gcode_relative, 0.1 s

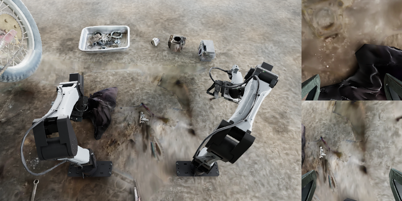R 261 -324 270, 44 38 -81, 0 -91 -42, 98. L 251 334 113, 9 28 -95, 99 -8 8, 84. Camera -200 -9 923, 54 -2 -84, -1 -100 2

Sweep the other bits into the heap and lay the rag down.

T1 G91 G1 X0.0 Y0.0 Z0.0 A0.0 B0.0 C0.0 S98.2
T2 G91 G1 X-4.2 Y-0.7 Z9.4 A-0.1 B-0.2 C0.2 S98.0
